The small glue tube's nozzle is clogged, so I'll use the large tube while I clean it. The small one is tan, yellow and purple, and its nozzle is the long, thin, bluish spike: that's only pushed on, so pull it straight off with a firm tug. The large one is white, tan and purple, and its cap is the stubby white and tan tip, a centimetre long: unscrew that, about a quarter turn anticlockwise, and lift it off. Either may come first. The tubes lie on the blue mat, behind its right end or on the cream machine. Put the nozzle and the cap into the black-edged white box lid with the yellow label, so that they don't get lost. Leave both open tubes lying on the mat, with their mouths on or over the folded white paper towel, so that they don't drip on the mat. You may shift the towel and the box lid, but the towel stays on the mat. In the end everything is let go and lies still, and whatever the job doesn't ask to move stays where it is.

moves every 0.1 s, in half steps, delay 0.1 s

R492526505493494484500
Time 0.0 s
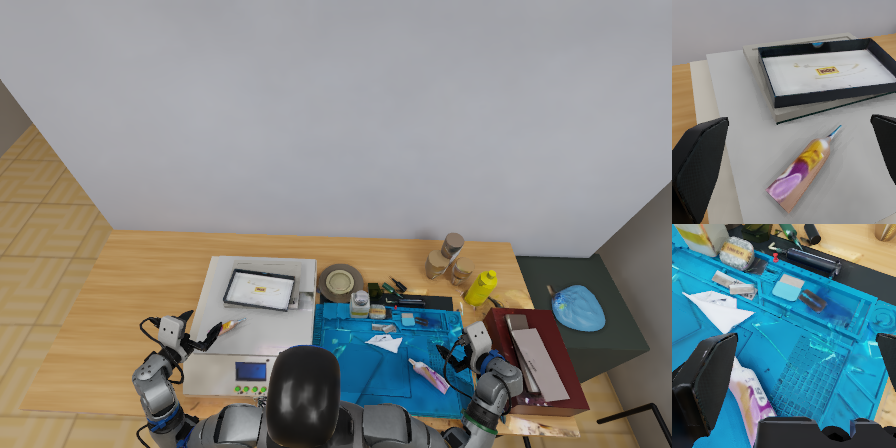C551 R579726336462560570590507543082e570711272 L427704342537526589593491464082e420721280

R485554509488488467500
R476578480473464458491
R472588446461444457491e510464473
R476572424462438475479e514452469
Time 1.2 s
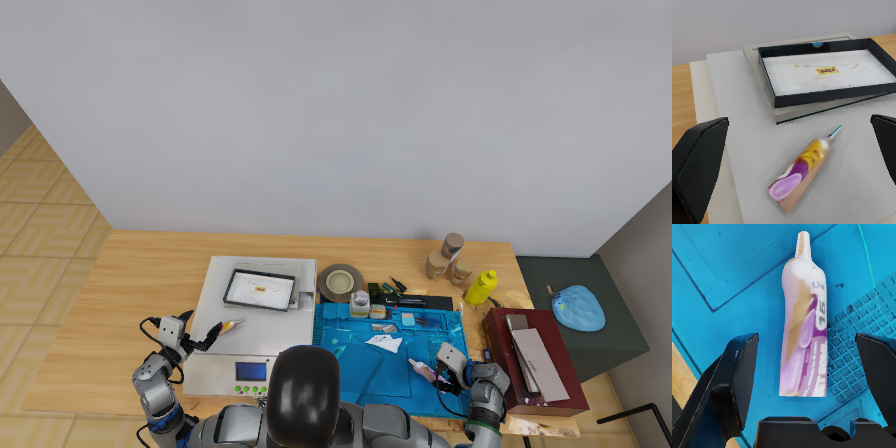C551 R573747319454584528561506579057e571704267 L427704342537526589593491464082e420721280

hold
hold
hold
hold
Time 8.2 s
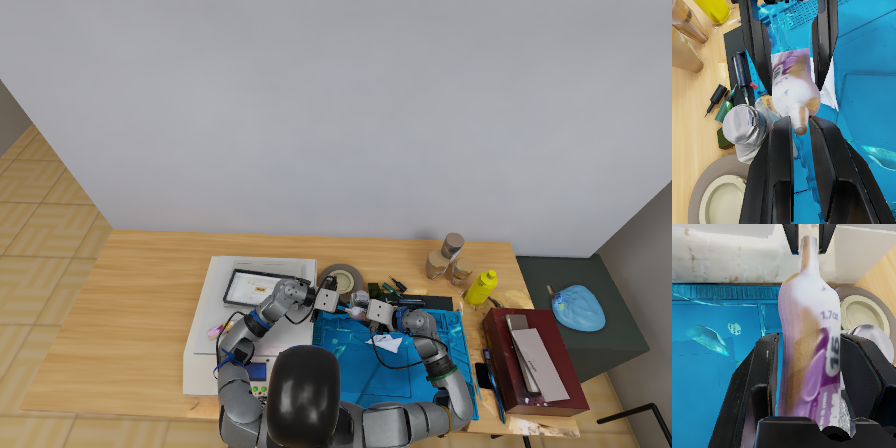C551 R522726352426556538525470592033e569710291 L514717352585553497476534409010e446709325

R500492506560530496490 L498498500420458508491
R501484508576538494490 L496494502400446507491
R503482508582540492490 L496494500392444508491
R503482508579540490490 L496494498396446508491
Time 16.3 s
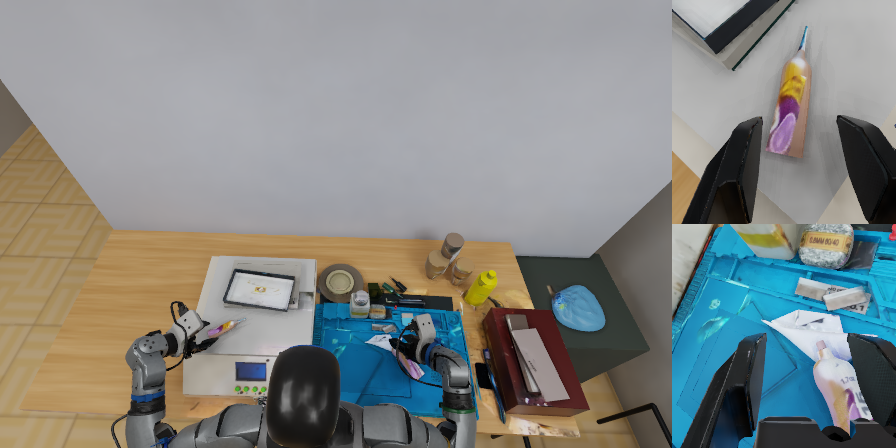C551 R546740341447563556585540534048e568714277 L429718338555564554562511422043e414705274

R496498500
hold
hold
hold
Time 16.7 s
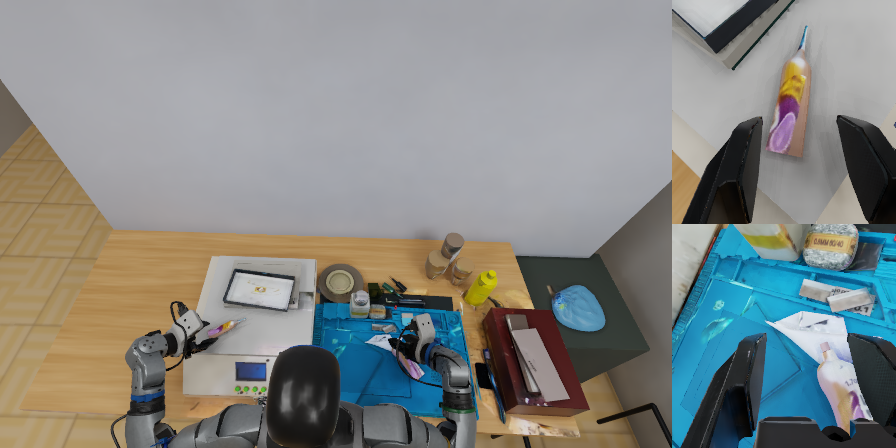C551 R545739341446563556584541535048e568714277 L428718338555564554562511422043e414705274

hold
L511514509
L520526521500500498500
L532538528
L536542529
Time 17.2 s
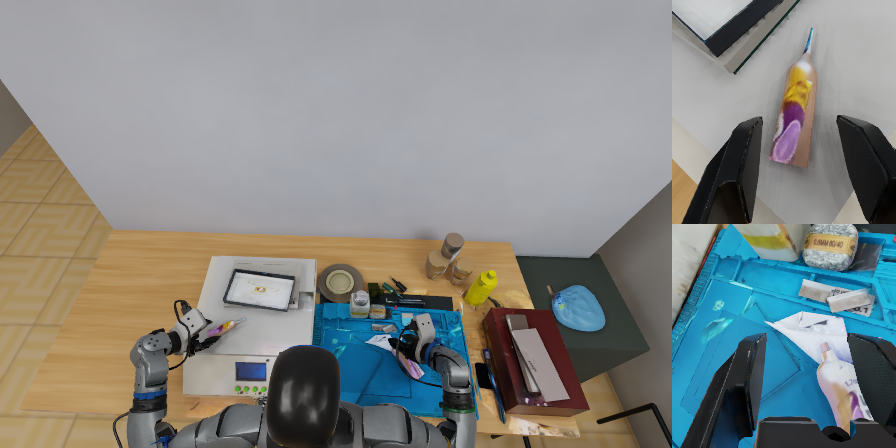C551 R545739341446563556584541535048e568714277 L431721342555563555563512423043e414705276

L532536522
L523528514e500500506
L514516505e500498500
L508506501
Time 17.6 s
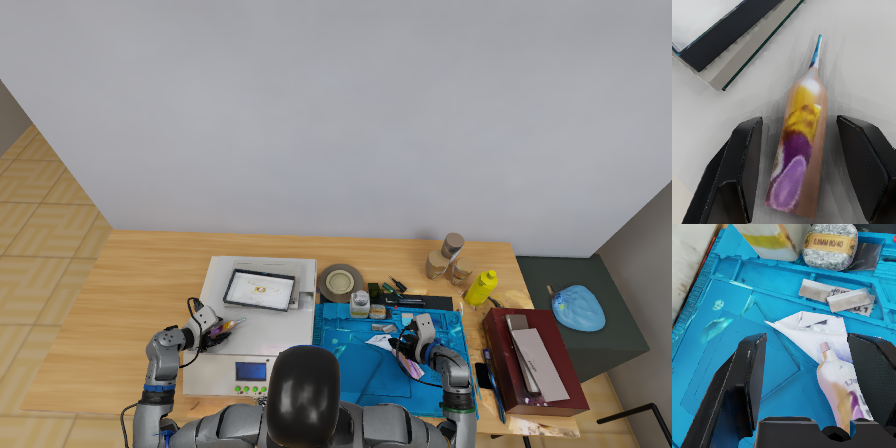C551 R545740341446563556584541535048e568714277 L434726345555564554563511423043e414706277

L504502500502502498460
L504502500500502498460
L504502500500502498473
L502502500500500500477
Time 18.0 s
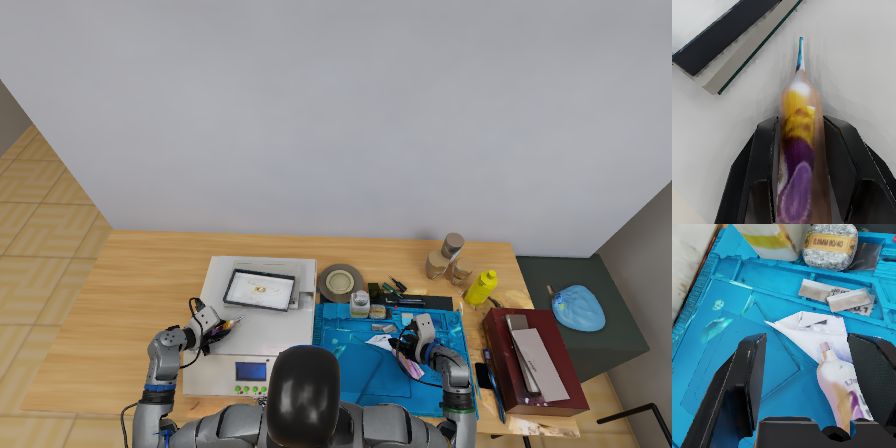C551 R545740341446563556584541535048e568714277 L435726345556563554562511423024e414706277

L502502500500500500477
L502502500500500500477
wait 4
R478484496510482497500 L506482498506502498490
R455466493520464495500 L512464495512504497490
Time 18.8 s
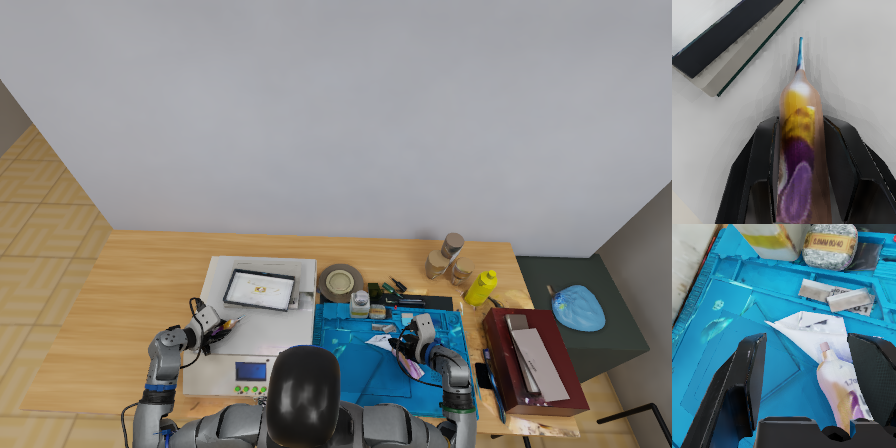C551 R545739341445562556583541537048e569713277 L435726345556563554562511422024e414708277

R427440489540438493500 L535450491538512493490
R409424485556424494500 L559446488559520490490
R396414482570418495500 L585454486572528493490
R394410482578418496500 L597460487574534499490
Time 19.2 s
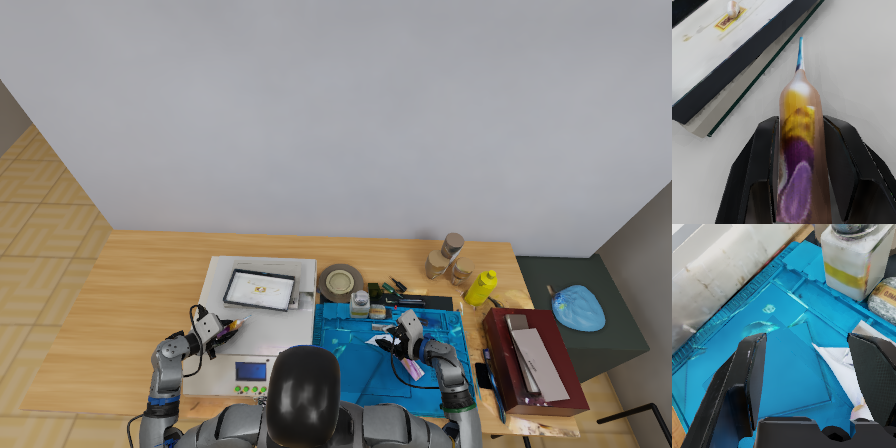C551 R530727339425549544560521577048e570710278 L445718342566541563557528422024e418714274

R393410486584422494500 L613472488561540506490
R393414486586424492500 L626478489549546510490
R395430490577432486489 L634480492525548512490
R401444493569440483489 L636484496507548512490
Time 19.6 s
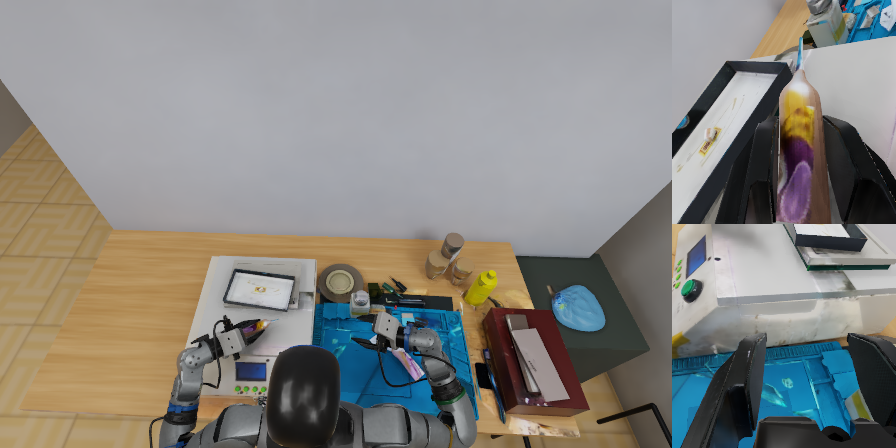C551 R511710338409533526517472595043e569711287 L465713341580525555535554424024e421720277

R424470500545460483483 L614488496495540510490
R444488502527474486489 L592494493490532505490
R464502505511488491494 L564500493494520500490
R476504506506494496500 L548500494500514498490
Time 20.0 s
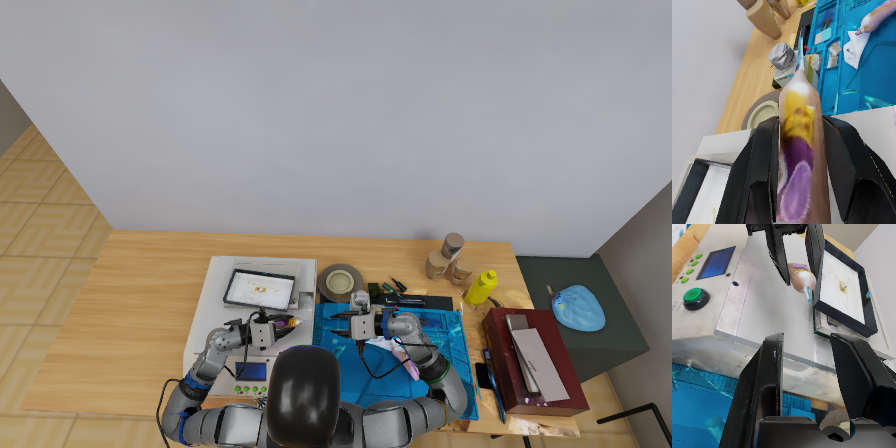C551 R499705337408537514493451587027e567709299 L483710341588529536515555418024e420718290

R488506507 L526500494500508498490
R496502506 L512498497
R498500506
R498496506 L502496502
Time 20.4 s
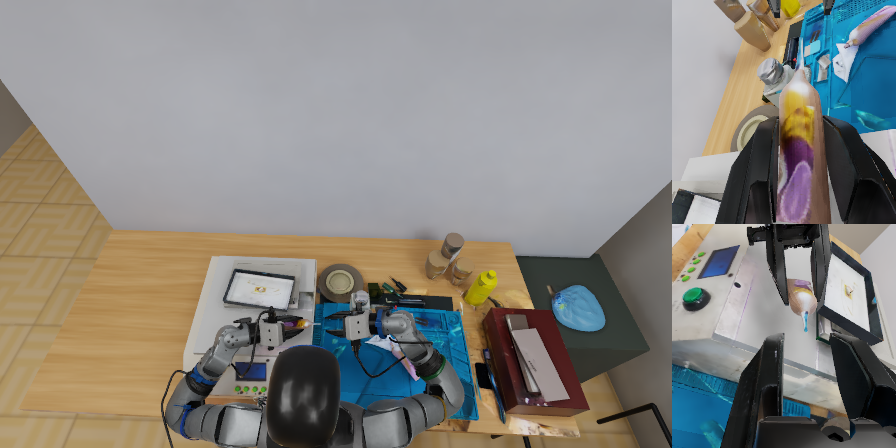C551 R498706337408538513492451587027e566709300 L486710340589529534513554417024e421718293

R500498506 L502496502
R500498506 L500496502
R500498504
hold
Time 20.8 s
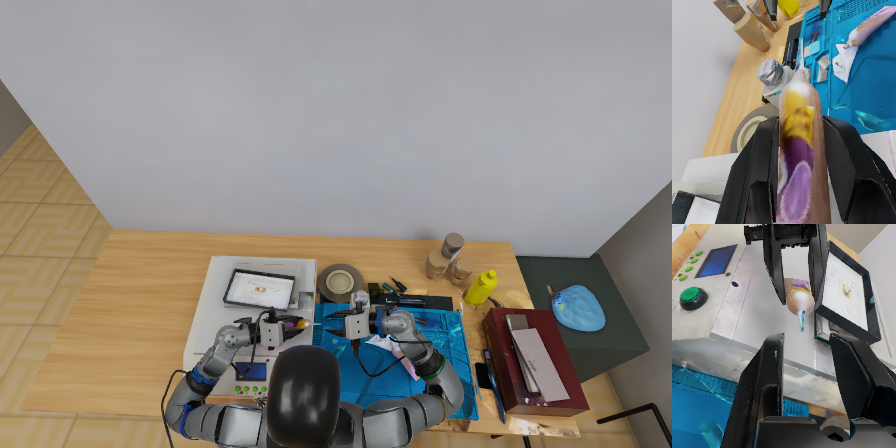C551 R498706338408538514493451587027e566709300 L486710340590529534513555417024e421718293

hold
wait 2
R490506501498502502500
R478512502496504502500
R470516502
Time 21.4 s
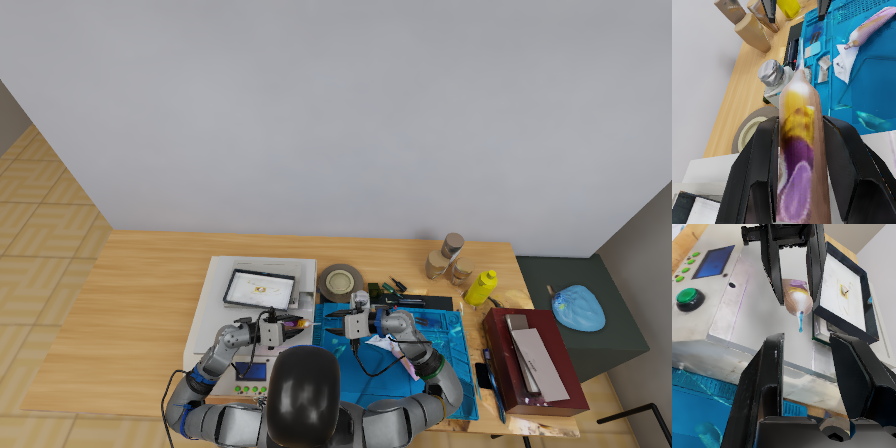C551 R496706338408536515495451587027e565710301 L486710340590529534513555418024e421718293

R468518502496502500500
R474516504
R482512501
R492508501
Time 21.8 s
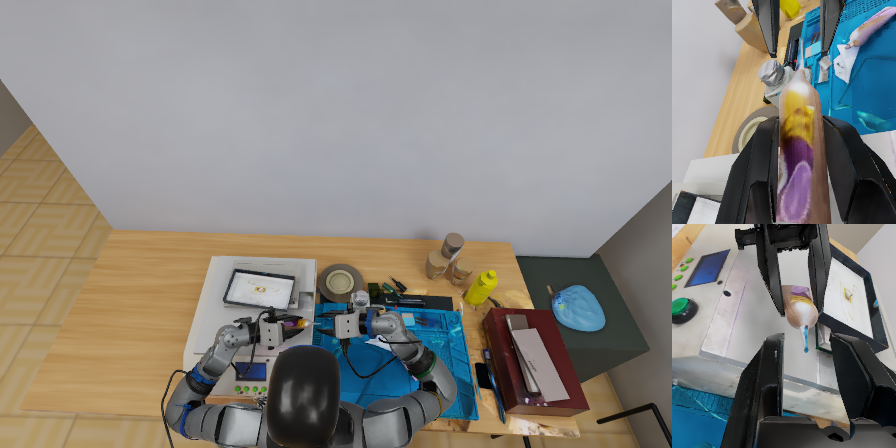C551 R492708339408536515496452588027e564711303 L486710340590529534513555418024e421718293

R496504498
R498502498500500500474
R498502498500500500474
R498502498500500500488
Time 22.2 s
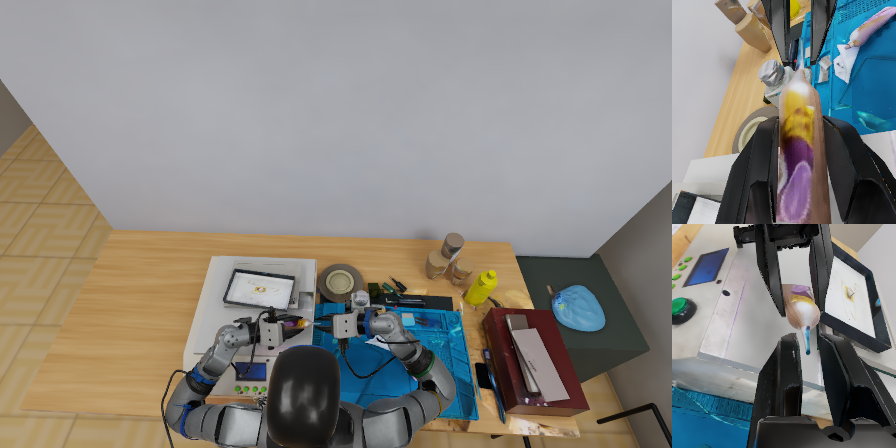C551 R491709339408536515496453588010e563711304 L486710340590529534514555418024e421718293

R498500498500500500492
R498500498500500500492
R500500498500500500492
hold
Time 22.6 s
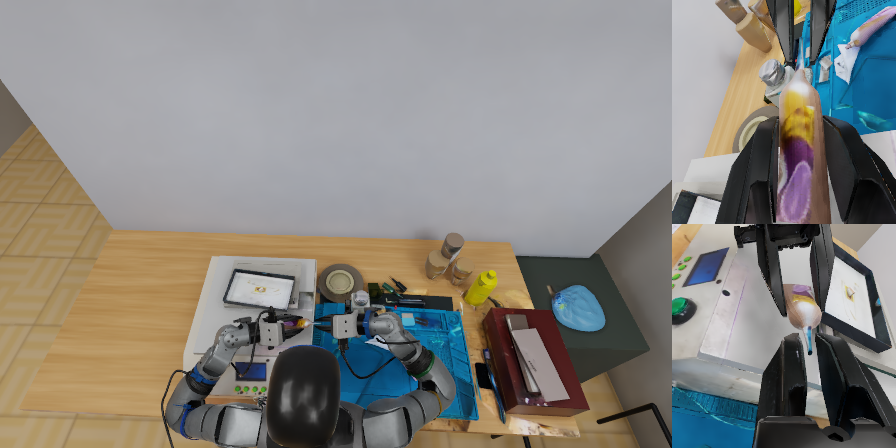C551 R491709339408536516496453588010e563711304 L486710340590529534514555418024e421718293

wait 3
R500500498500498500514
R500500500500498500506
hold
hold
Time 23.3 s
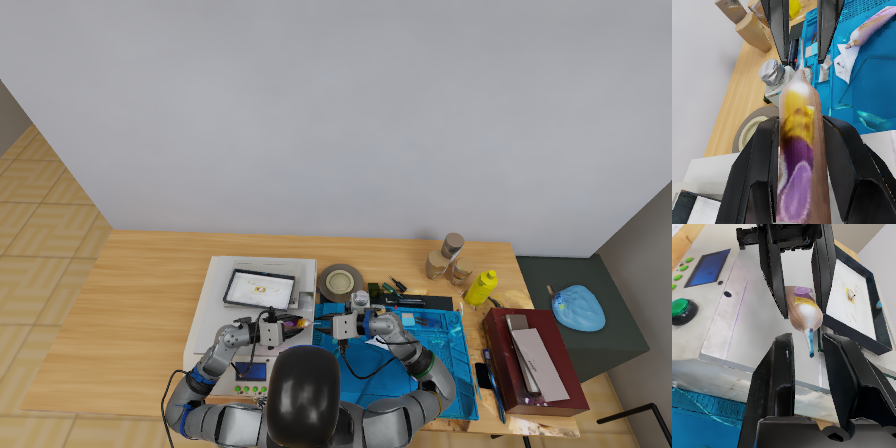C551 R491709339408536515495452588016e563711304 L486710340590529534513555418024e421718293

hold
hold
hold
R494502500
R488504501
